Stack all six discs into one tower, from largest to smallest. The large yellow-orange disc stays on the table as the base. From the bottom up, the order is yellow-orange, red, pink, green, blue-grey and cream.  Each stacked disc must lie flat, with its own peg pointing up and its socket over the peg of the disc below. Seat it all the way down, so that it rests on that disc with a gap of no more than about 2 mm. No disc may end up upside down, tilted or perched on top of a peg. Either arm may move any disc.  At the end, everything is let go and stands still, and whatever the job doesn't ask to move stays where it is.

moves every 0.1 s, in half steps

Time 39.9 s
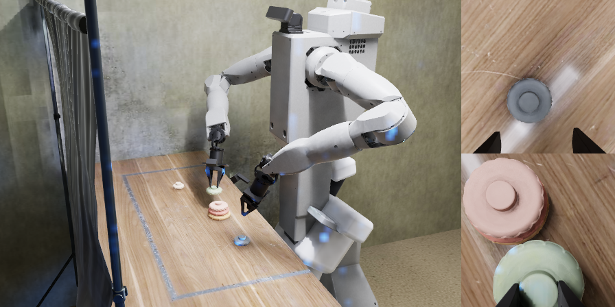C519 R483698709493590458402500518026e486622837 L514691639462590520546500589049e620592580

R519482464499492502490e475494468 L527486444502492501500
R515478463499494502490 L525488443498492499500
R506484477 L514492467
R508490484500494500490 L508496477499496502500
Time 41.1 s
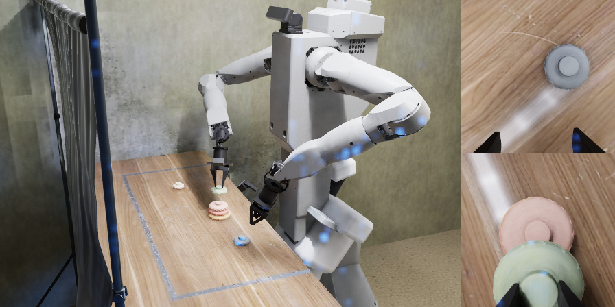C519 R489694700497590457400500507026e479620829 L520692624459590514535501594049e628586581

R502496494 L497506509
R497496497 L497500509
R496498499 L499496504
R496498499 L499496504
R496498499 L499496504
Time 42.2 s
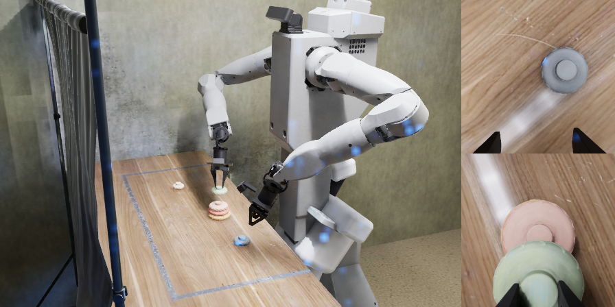C519 R489694698497590458400499505026e478620827 L518693626459590514535501594049e626588581

R499502461 L475540546502504501500
R501496468 L474550554
R500498481 L478544549
R498502487 L482538538501504498500
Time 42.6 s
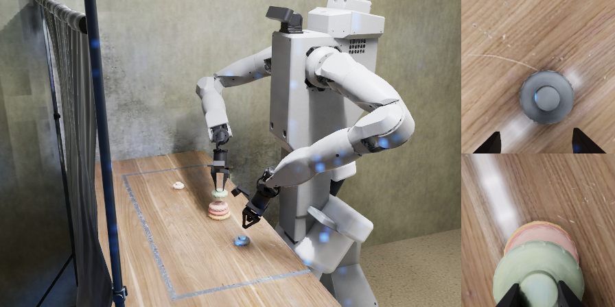C519 R489694692498590457400500504026e477622821 L513701634459590516536500593049e618596581

R498502493 L486536527
R498500495 L489534517e485536507
R502498494e492490493 L495522513e494526506
R501508496e494494494 L503520510
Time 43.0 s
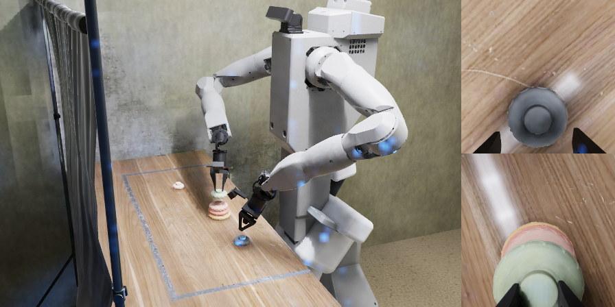C519 R488695692498591458400500505026e476622820 L511705638459589517537500593049e614601582

R496514499 L505520504501502498500
R498516499 L503514499
R502516501 L500510500
R506518500 L499510502
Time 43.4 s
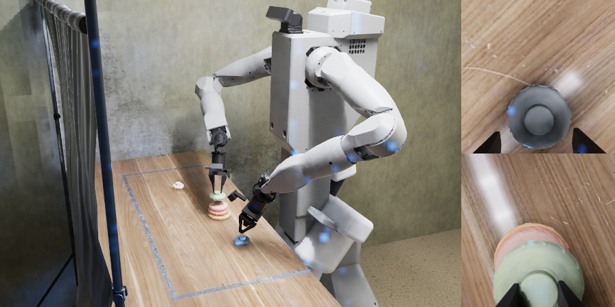C519 R487697692497591458400499505026e476621819 L511707637459590516537500593049e614602582

R504520499 L499512504
R504516499 L501512503500502500500
R504510501 L501508503
R504504499 L504506501
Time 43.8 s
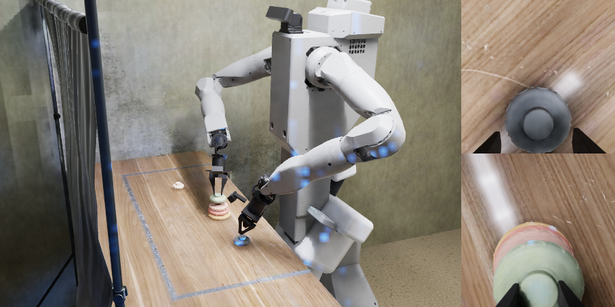C519 R487699692497591458400499505026e476622819 L511709637459590517538500593049e613603582

L502504501
L501504503
hold
L501504503
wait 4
R501500498
R504502495
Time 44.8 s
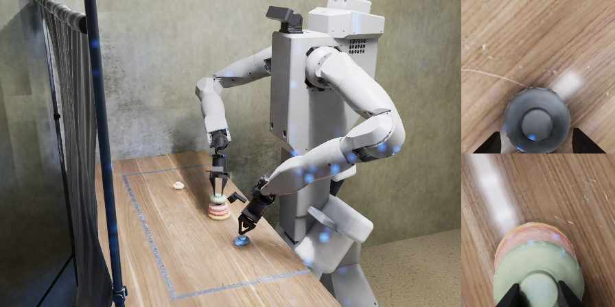C519 R488699692497590458400499505026e476623819 L511709638459590517538500592049e613603582

R504506495
R501508496
R500508500
R499510502
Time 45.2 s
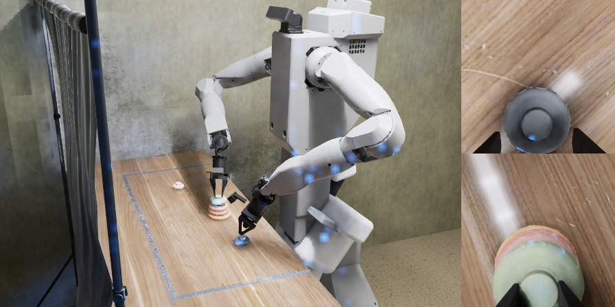C519 R488700691497590457400500506026e477623818 L511709638459590517538500592049e613603582

R500510500e509514503
R500512500e510516501
R504514501
R501512503
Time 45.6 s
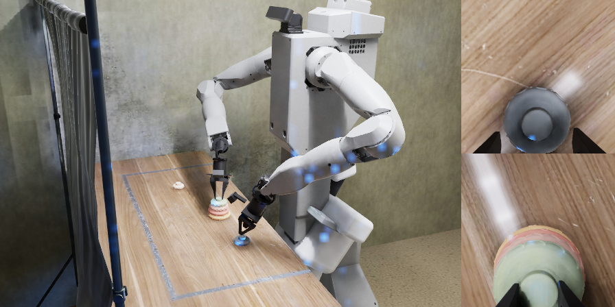C519 R488703691497590457400500506026e478625818 L511709638459590517538500592049e613603582

R500510500
R497510501
R500500500
hold
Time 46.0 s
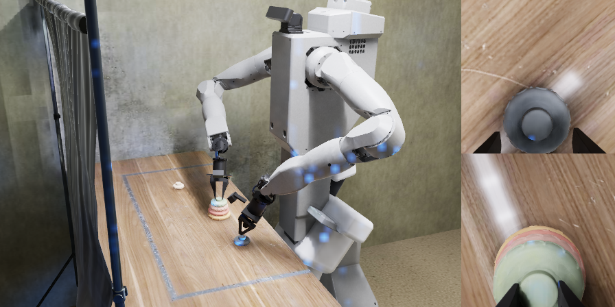C519 R488703691498590457400500505026e478626818 L511709638459590517538500592049e613603582

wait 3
L502504501
L501510503
L501512503
L501514504
L501514503
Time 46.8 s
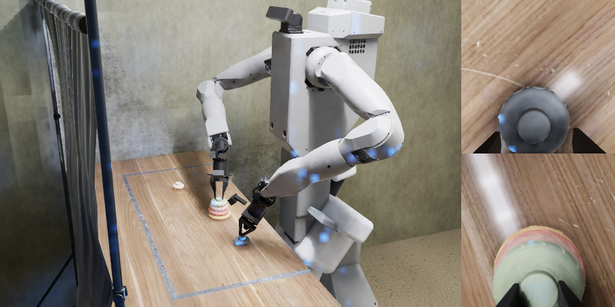C519 R488703691497590457400499505026e478626818 L511711638460590517538500592049e612604582

L502514501
L500514500
L497516501
L497514501
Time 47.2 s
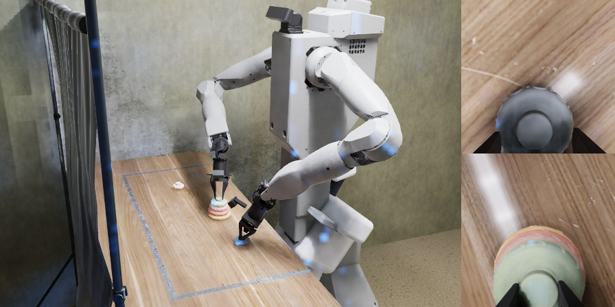C519 R488703691497590457400499505026e478626818 L511714638460590517538500592049e612606583

L499514502500500500496
L500512500
L500512500500500500488
L499510502500500500491
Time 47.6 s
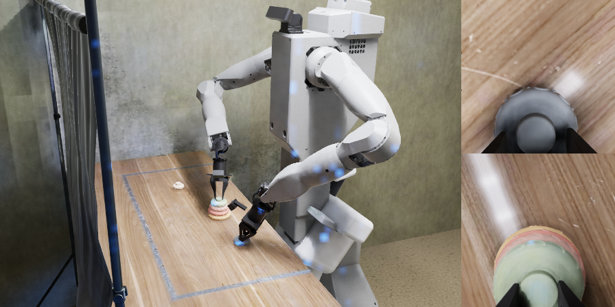C519 R488703691497590457400499505026e478626818 L511716637459590516538501592038e611607583

L499512502500500500492
L502516507
L502514507
L501514509
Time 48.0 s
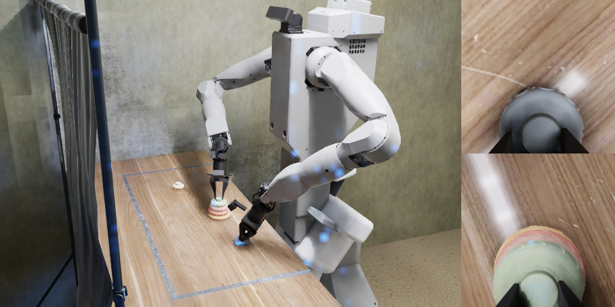C519 R488703691497590457400499505026e478626818 L511717637459590515538502592033e611607583

L503514510
L500500500500500500500
hold
L502500501
L502500501
L503498499
L504498499
R500500500498500499515 L503496499
R500502500498500499515 L502496501
R499502502501500498512 L502496501500500500487
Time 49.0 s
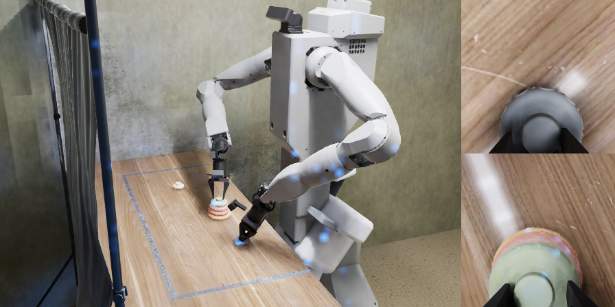C519 R488703690496590457400499506038e478626818 L511716637459590516538502592030e611607583

R504500501 L502498501500500500487
L501498498500500500493
L501498498500500500494
L499498497500500500494
L501498498500500500494
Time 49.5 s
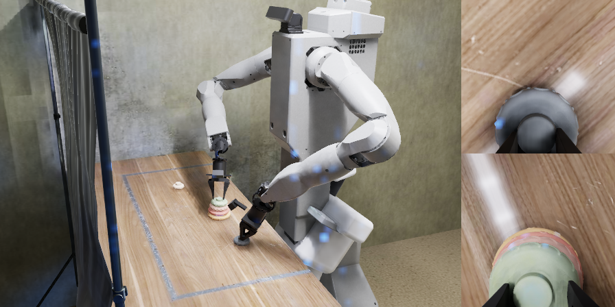C519 R488703690497590457400499506039e478626818 L511716637459590516539502592026e611607583

R500488500 L499488504500504500474
R500476500 L497476509500508500490
R486466522499506502500 L491464520500508500490
R467460544497510503500 L482458527499508502490
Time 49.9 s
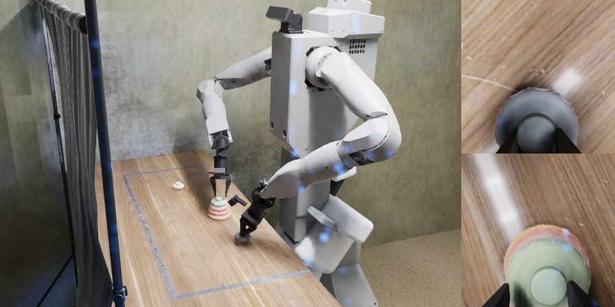C519 R489699692498590457400501506039e478625820 L511713641461590518543500590026e611606583

R461472543499510504500 L486470522
R458488551501510503500 L482474526499504502490
R460492554499510502500 L483476530500504500490
R457488561499510502500 L479472535499506502490
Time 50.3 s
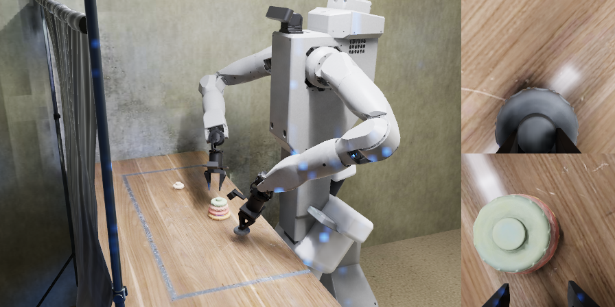C519 R483698702496590457401501513039e480620830 L510708645463591519546500589026e610606582

R458490551501508503500 L480474533501506503490
R457494548501508503500 L480478531
R457494550499508504500 L482478532499504502490
R452496562499510504500e529484555 L478474539499506502490
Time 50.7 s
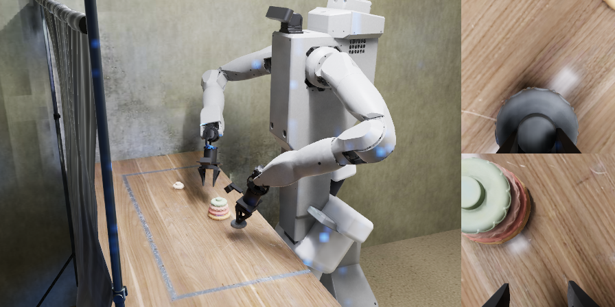C519 R476697712494590458402501518039e483616839 L508705651463591520548500588026e607607583

R458496553501508504500e528490546 L480476533501506503490
R461502554501508503500 L480478533501506503490
R468508559500508500500 L482480534
R457506565499510502500 L479476541499506502490
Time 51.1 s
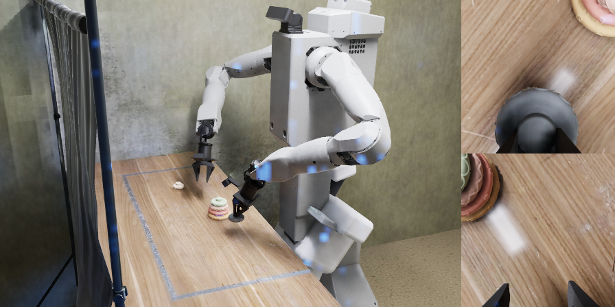C519 R469697722491590457403501523039e488613847 L505702658464591522551500586026e603609583

R461504556501508503500 L481478536501506503490
R461506556501508503500 L482480534501506503490
R459504555501508503500 L482480534
R454506562501510503500e531490537 L480478539499506502490
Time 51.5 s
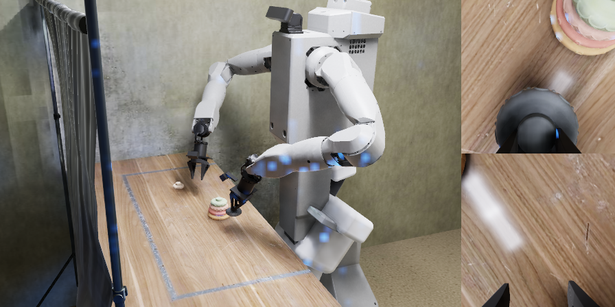C519 R463698733490590458404502528039e491609854 L503699664464591523554500584026e599611584

R460504554501510504500e527494531 L480480538501506503490
R463510557501510503500 L482480534501506503490
R470516561502508501500 L482480534
R456510565501508503500 L479478541499506502490e456504505
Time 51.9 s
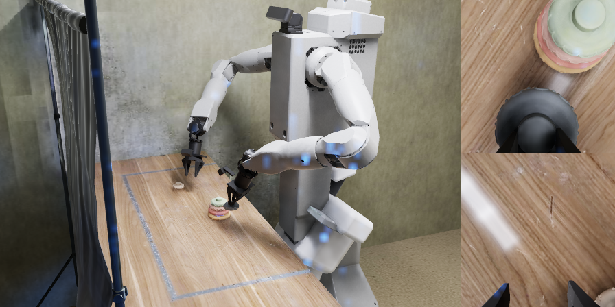C519 R455700743487590458406501533039e496607859 L501696670465590524557500582026e594614585

R463506550501508503500 L482480538501506503490e459498502
R461510554501508503500 L477476534499506502490
R460510554501508503500 L476476532499504502490
R460512558501508503500 L478480537499506502490
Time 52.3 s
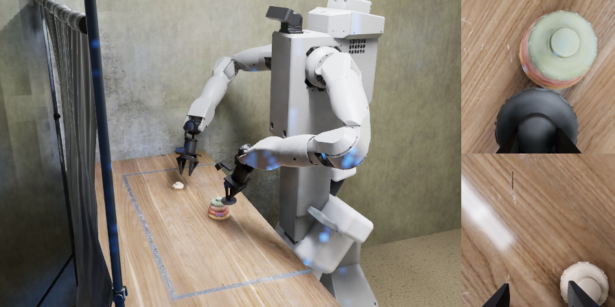C519 R448702753484590459408501538039e499604863 L498693677466591525560500580026e588614586

R465510551501508503500e519498518 L483482536501506503490
R478506532e515502512 L488488521
R487514523502506501500 L488488515e477492500
R488516521502506501500 L489490513499504502490e473488499
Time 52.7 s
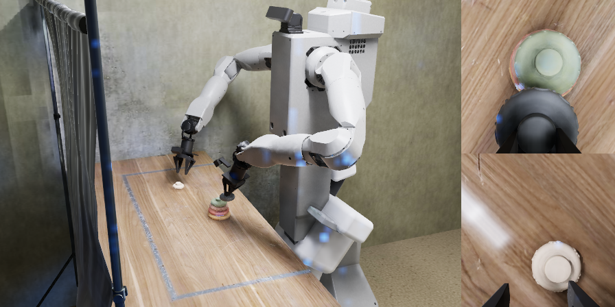C519 R444704760482590461409500542039e501604865 L497692681467591526561499579026e584615587

R482512519499506502500 L486486516499506502490
R484508515499506502500 L484486515
R486506514 L487490512
R492508506502506501500 L490492509499504502490
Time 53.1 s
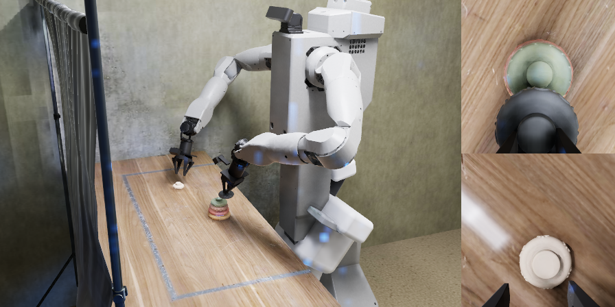C519 R442706763481590461411500545039e502604865 L496691684468590528563499577026e581615588

R492510499499508502500 L491492507
R495514496499508502500 L491492507499506502490
R498514495499508502500 L492494510499506502490
R496506492 L492494506
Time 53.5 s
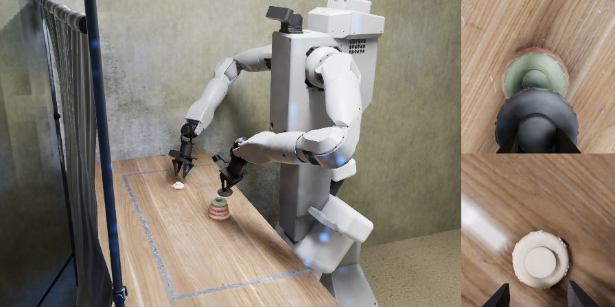C519 R442709763479590463413500550039e502605865 L495689686468590529566499575026e579615588

R496500494 L495496502
R493498495
R492496497
R495496496
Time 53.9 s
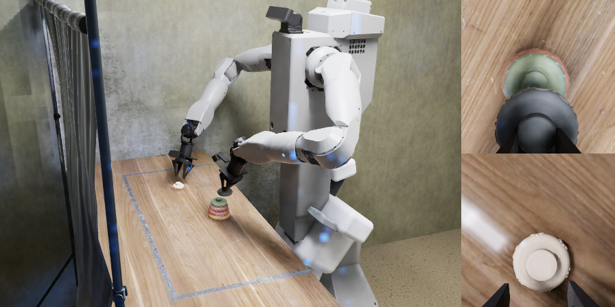C519 R442709763478590463414500550039e502606864 L495689686468590529566500575026e579615588

R497498497
hold
hold
hold
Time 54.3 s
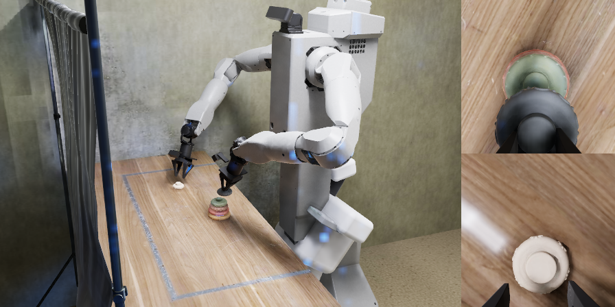C519 R441709763478590463414500550039e501606864 L494689686467590529566500575026e578615588

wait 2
L485502514
L472502524
L476500525
L482498519
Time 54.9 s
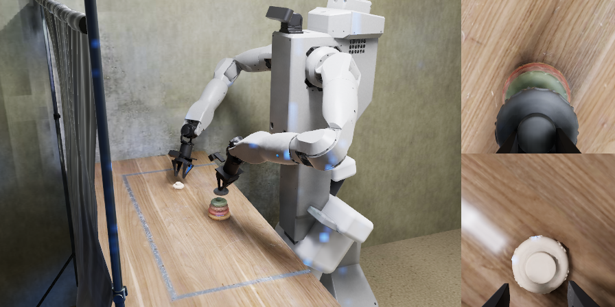C519 R441709763478590463414500550039e501606864 L491690690468590529567500574026e574617590

L485502512e475496504
L490512505e480494503
L489514500
L497514503
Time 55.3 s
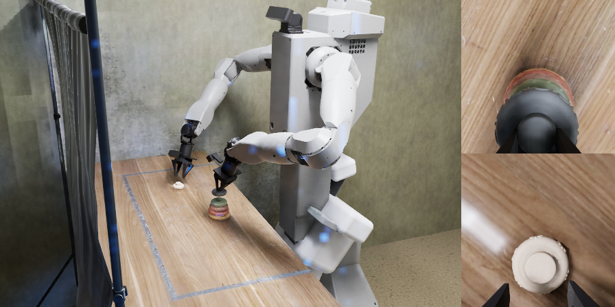C519 R441709763478590463414500550039e501606864 L489691690467590528566501575026e571617591

L501516503
L502518501
L502520501
L504518501
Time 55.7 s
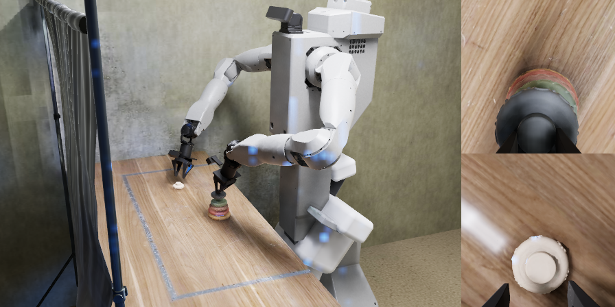C519 R441709763478590463414500550039e501606864 L488694689467590528566501575026e571617591

L505510504
L503504503
L503502503
L503502503
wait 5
L501502504
L499502508
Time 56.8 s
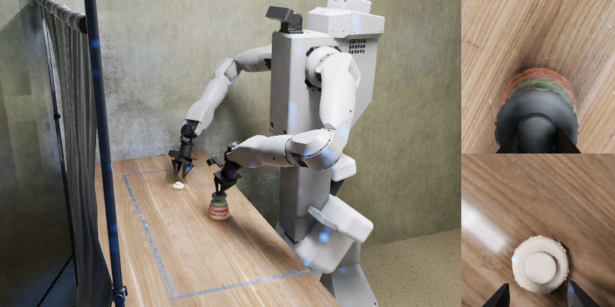C519 R441709763478590463414500550039e501606864 L489695690467590528566501575026e571618591

L500504506
L499508502
L498510499
L501510498
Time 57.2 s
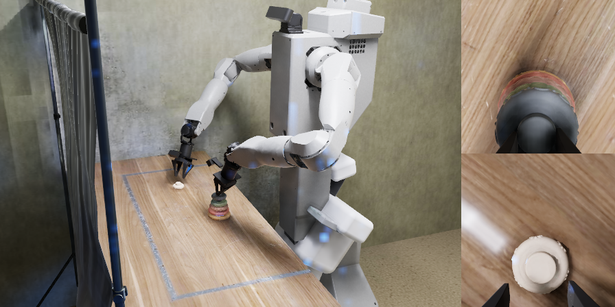C519 R441709763478590463414500550039e501606864 L489696691467590529566500575026e570619592

L502510501
L500510500
L500512500
L500512500
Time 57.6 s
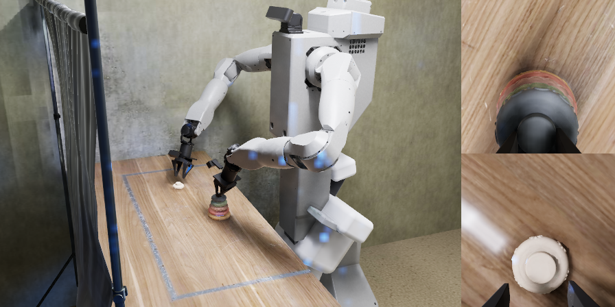C519 R441709763478590463414500550039e501606864 L489698691467590528566501575026e570619592

L500512500
L502512501
L500500500
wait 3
R499504497
R498508495
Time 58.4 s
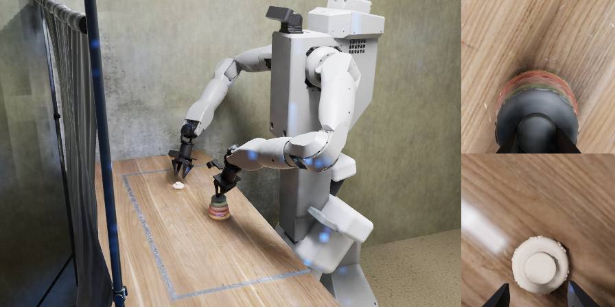C519 R441709762478590463414500550039e501606864 L489698691467590528566501575026e570619592

R497512490
R498510493
R499512496
R500516500
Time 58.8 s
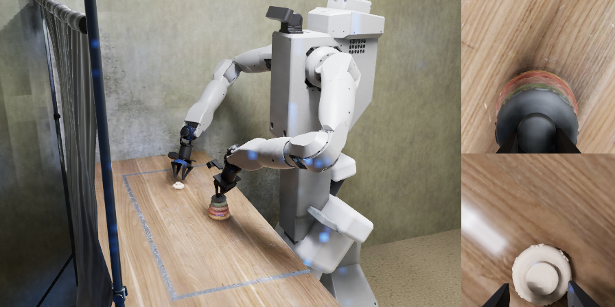C519 R440711761478590462414500550039e500607863 L489698691467590528566501575026e570619592

R500518500
R501512498
R501512498
R500516500
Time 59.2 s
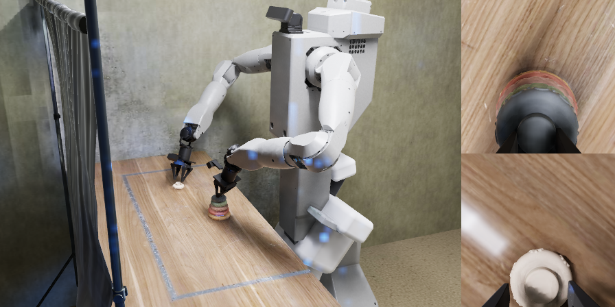C519 R440713760477590462414500551039e500609862 L489698691467590528566501575026e570619592

R501520503
R504520501
R504518501
R504516501501498498494
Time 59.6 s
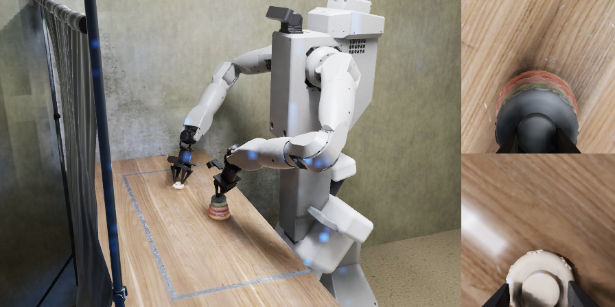C519 R440716760478590462414500551038e500610861 L489698691467590528566501575026e570619592

R503514503503498499494
R501514503
R502514501
R502514501
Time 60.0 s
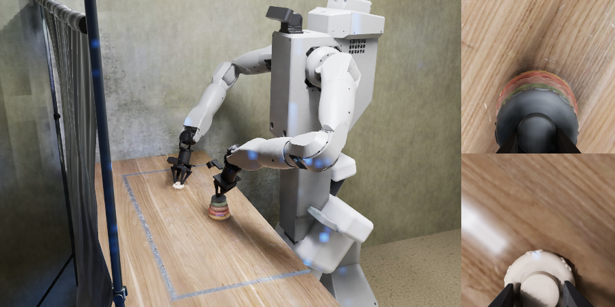C519 R440716761478590462414500550033e499610860 L489698691467590528566501575026e570619593

R500500500500500500500
hold
R502500501
hold
R499500502 L500502500500500500515
R499498504 L500502500500500500515
R499500504500500500487 L500502500500500500514
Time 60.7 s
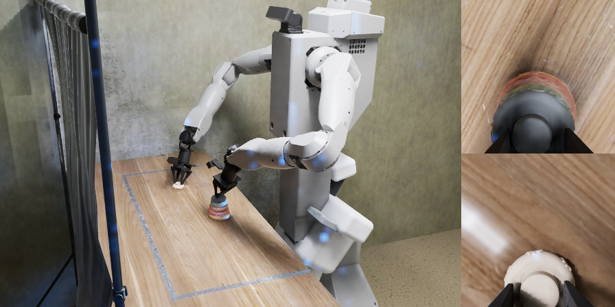C519 R440716760478590462414500550031e499610860 L489698691467590529566500575038e570619593

R499500502500500500487
R502500501500500500492
R501500503500500500494
R502500501500500500494
R502502501500500500494
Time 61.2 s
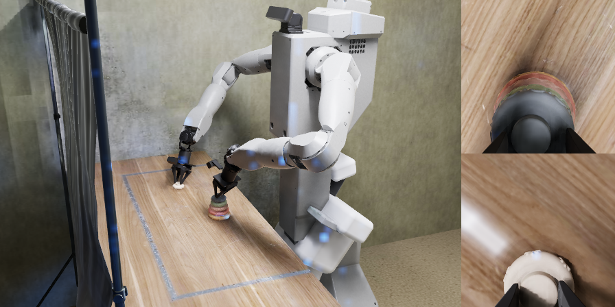C519 R440716760478590462414500550027e499610860 L489698691467590529567500575039e570619593

R510484491500494500474 L501488498
R516468480500488500490 L501476498
R531458460500484500490 L507470487
R530454451499486502490 L513470477
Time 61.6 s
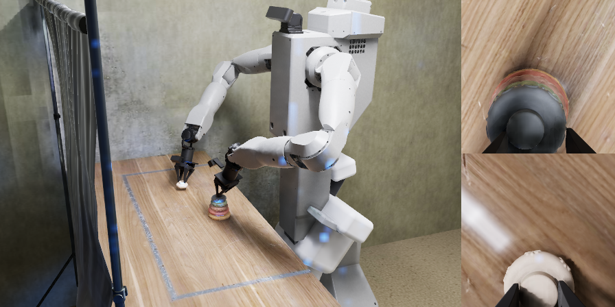C519 R445712756482590461410501544026e499609861 L491696691468590529567499574039e571618592

R528458451499490502490 L510474467
R530464451500492500490 L513480464
R536466447500490500490 L518482462
R542464436497488501490 L521482459e552482480
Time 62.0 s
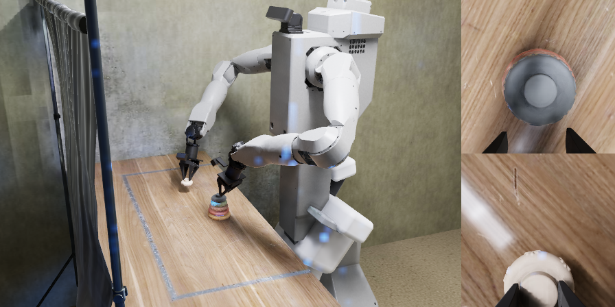C519 R452706748484591461407500538026e498609860 L494693685468590529567500574039e577614588

R529470449497492501490 L517486466e543490488
R528472453497494501490 L520492467
R533472448500492500490 L527492467
R541468438500490500490 L528490463
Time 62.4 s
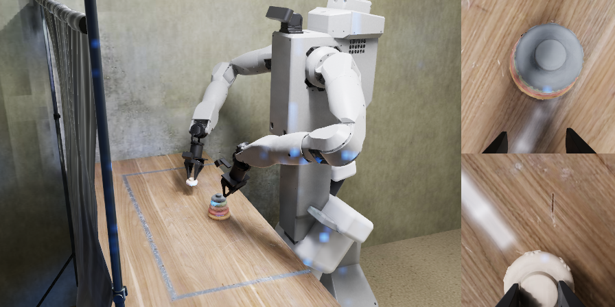C519 R458702739485591461406499533026e496611857 L498692678468590529567500574039e585611585

R532472446498492499490 L517490466
R532472448497492501490 L514488467
R535472449497492501490 L517486466e546486491
R542470441498490499490 L522488461e554484492
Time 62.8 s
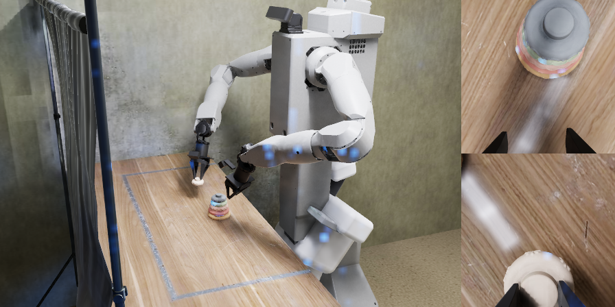C519 R466698730488591459404500528026e493613853 L501690672467590529567500574040e592608583

R533476450498492499490 L521496465
R532474448497492501490 L526498469
R536474447499492502490e470502466 L522494468
R543470439498490499490e466502458 L524490462
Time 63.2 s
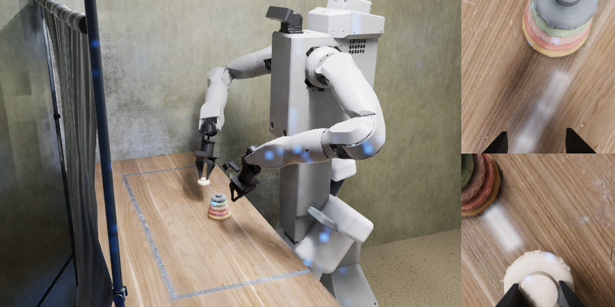C519 R473694721490591459403500524026e489615847 L506691666468590529567500574040e599604582

R529470449498490499490 L518492466
R528470446497492501490 L517490466
R536476447499492502490 L516488467
R541476445498490499490e471504456 L518490466e545484499
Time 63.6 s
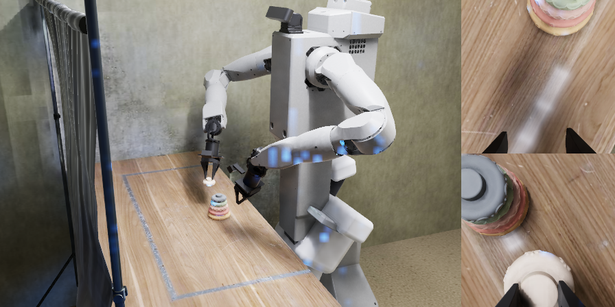C519 R479690712492591459402499518026e485617840 L510690659468590529567500574040e606600581

R540478448496490499490e469496457 L517492466e542486500
R524476458497492501490 L520498473
R514478467499492502490 L523502483
R514484473499492502490 L514496486
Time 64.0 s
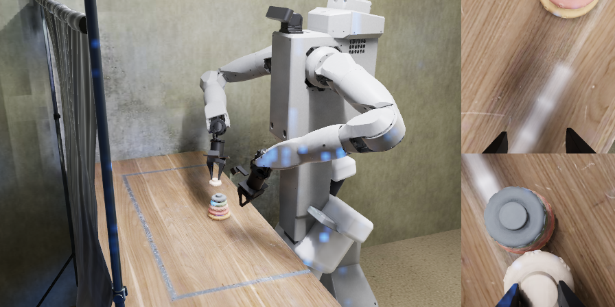C519 R484687705494590458401499513026e481617834 L513690654468590528566500575040e612598580

R514488479500494500490 L506492489
R513488481498494499490e481486481 L505494491
R508492488e482482485 L503494497
R503488486499496502490 L503496497
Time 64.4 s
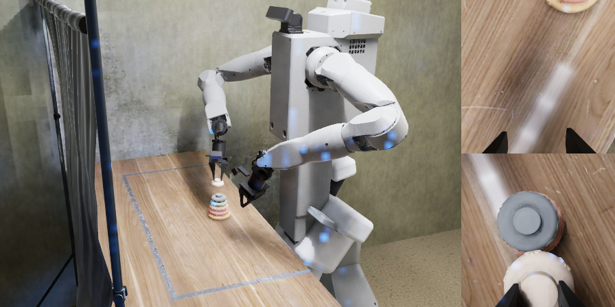C519 R487687703496591458400500509026e478616831 L514689652467590528566500575040e614597580

R502486484499494502490 L504494495
R511490483498492499490 L505494493
R508490484497492501490 L505494491
R503494491 L501494496
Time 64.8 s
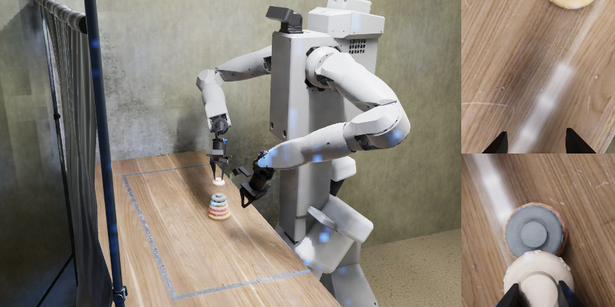C519 R488685700497590457400499506026e477615829 L515689651467590528566500575040e615596580

R502496494 L500496500
R499496497 L499496502
R498496499 L499496502
R499496497 L499496502
L499494502
L499496502
hold
